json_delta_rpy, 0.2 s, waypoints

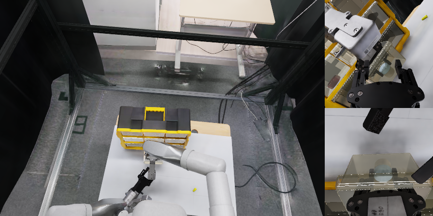R 410 77 66, 9 1 -100, -8 100 0, 33. L 317 83 107, 85 -52 8, -32 -62 -71, 49. Camera 56 15 1346, 48 3 -87, 10 -99 2

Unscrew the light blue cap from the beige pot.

{"right": {"rotation": {"roll": 0.0, "pitch": -0.1, "yaw": -0.1}, "grip": 0.00}, "left": {"position": {"x": -0.3, "y": 0.0, "z": -0.1}, "rotation": {"roll": -0.1, "pitch": 0.0, "yaw": 0.0}}}
